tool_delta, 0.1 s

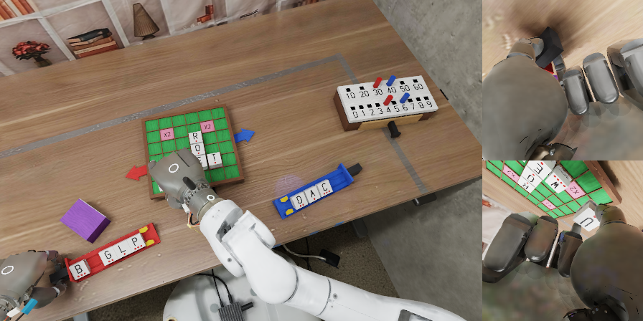R -164 676 277, -14 94 32, 34 35 -87, 29, tips -62 -144 230, -60 -183 231, -30 -138 133, -6 -138 135, 8 -150 123. L -394 761 88, 0 100 0, -48 0 88, 15, tips -60 153 217, -62 179 220, -35 150 122, -17 156 123, 5 158 114. Camera 783, 0 90 44, 100 0 0

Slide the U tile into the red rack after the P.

R481537493508498495494i500499500 L500500500500500500495t500500500i500500500l500500500
